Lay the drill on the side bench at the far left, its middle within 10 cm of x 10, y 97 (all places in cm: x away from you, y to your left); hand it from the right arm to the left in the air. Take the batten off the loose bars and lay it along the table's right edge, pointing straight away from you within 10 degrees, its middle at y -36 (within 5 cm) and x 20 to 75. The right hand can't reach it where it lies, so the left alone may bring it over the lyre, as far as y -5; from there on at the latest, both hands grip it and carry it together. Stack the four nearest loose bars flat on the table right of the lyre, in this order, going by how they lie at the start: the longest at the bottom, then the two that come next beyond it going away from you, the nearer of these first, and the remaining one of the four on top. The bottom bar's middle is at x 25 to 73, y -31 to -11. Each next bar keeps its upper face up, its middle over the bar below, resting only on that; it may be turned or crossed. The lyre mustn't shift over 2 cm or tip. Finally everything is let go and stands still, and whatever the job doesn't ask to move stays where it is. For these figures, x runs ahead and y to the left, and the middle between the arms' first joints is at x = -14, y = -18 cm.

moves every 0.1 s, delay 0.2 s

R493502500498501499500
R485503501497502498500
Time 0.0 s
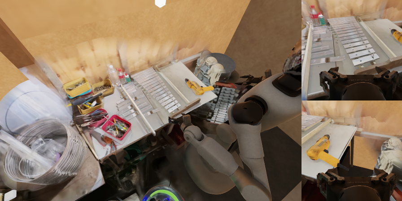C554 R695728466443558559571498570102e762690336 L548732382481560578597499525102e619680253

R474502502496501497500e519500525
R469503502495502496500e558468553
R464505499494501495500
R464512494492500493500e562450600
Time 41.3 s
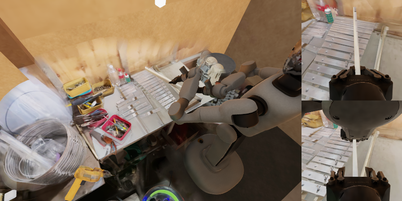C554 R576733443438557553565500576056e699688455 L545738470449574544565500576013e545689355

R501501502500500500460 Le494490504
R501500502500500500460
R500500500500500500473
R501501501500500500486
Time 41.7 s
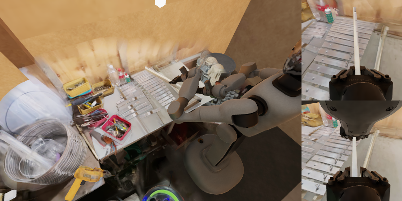C554 R576734443438558553565500576020e700690454 L545738470449574544565500576013e543687355

R500501501500500500487
R500500500500500500487
R500500500500500500487
hold
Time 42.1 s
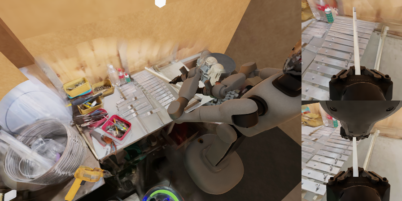C554 R576734443438558553565500576013e700690454 L545738469449574543565500576013e543687356

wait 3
R507500503500501500490 L507500504
R513501506500502500490 L515500508
R520501509500503500490 L523501512500502500490
R524502510500503500490 L527502514500503500490
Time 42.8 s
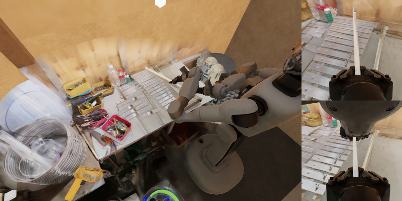C554 R578734444438558553565500576013e702690454 L547738470449574544565500576013e544687357

R527502512500504500490e527507495 L530501516500504500490
R527501512500504500490e529509493 L531501517500504500490e509498521
R528502512500504500490 L532502516500504500490e510497521
R528501512500504500490 L531501516500504500490
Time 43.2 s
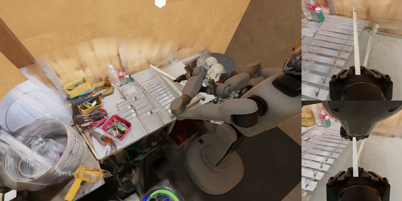C554 R587735448441557556569499573013e711690454 L558738476451574546569500573013e548689364

R528501512500504500490 L532502516500504500490
R527501512500504500490e529503493 L531501517500503500490
R527502512500504500490e531504490 L531502516499503500490
R527502512499504500490 L531502516499504500490
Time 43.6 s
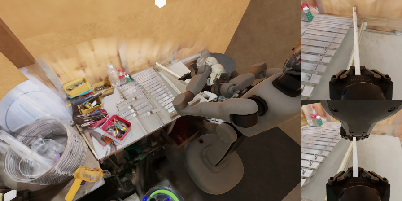C554 R599735453444557560573499569013e721690452 L571739483454574549573500569013e553689372

R527501512499504500490 L531501516500504500490
R527501513500504500490 L531501517500504500490
R528502513500504500490e530498489 L532501517500504500490e514492521
R528502513500504500490e531499487 L531501517500503500490e514490522
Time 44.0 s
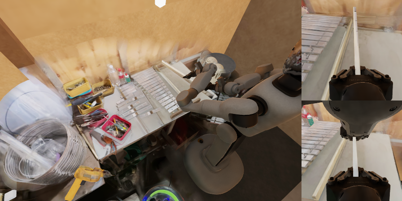C554 R609736458448558563576499565013e733690449 L583740489456574551576501565013e560689379

R527504510500504500490 L531504515500504500490
R526507508500505500490 L531507513500505500490
R524511504500506500490 L530511510500505500490
R523514502500506500490 L530514508500506500490
